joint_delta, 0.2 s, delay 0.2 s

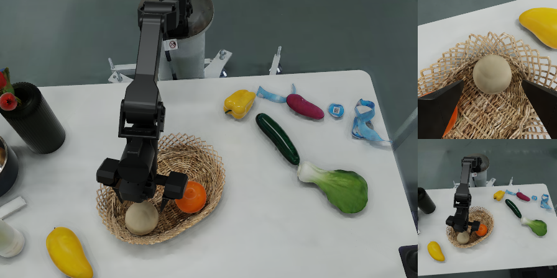R joints -10 140 129 -51 4 7, 575 -116 82, 45 -15 -88, -32 -95 0, 86. Camera 892 -9 968, -46 6 -89, 11 99 1

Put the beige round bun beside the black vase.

R496566542525497494500
